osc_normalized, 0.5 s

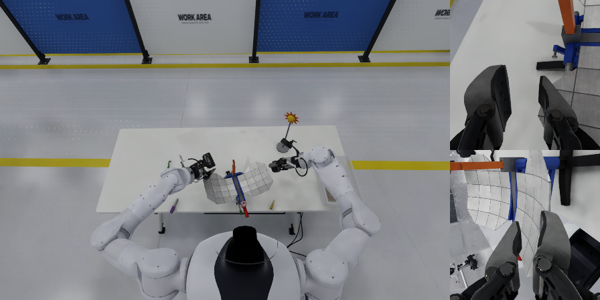R 520 -169 254, 12 84 -52, 18 -54 -82, 18. L 508 124 272, 57 -66 -49, -82 -45 -35, 27. Camera -94 26 1335, 55 3 -84, 2 -100 -3

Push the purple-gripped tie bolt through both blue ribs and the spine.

[-0.019, -0.126, 0.078, 0.002, 0.000, 0.002, 0.67, 0.014, 0.290, -0.143, 0.018, 0.170, 0.306, 0.54]
